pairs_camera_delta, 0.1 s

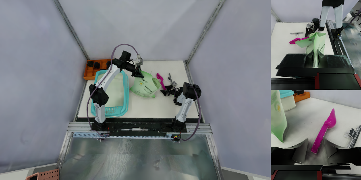R 291 -15 1089, -71 -55 44, 70 -61 37, 63. L 59 -113 840, 93 31 18, -16 80 -57, 11. Camera 970, -3 -49 -87

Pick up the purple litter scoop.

R: position x=+2 y=+0 z=+4 rotation rx=+1.2 ry=+0.8 rz=+0.0 grip=-2 | L: position x=+14 y=-4 z=-35 rotation rx=+0.6 ry=+3.1 rz=+0.8 grip=-11
